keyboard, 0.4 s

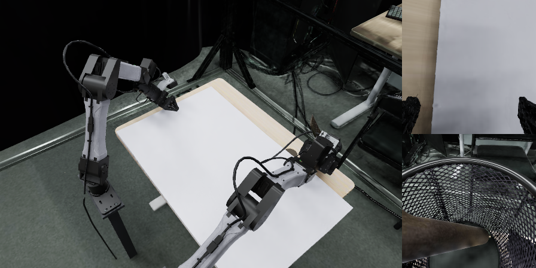R 450 861 663, 60 45 65, 73 0 -68, 84. L -132 897 950, 60 79 12, 58 -33 -75, 94. Camera 953, 0 75 66, 100 0 0

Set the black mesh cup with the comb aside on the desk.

R> d1 f17 x5 L> d1 r22 w1
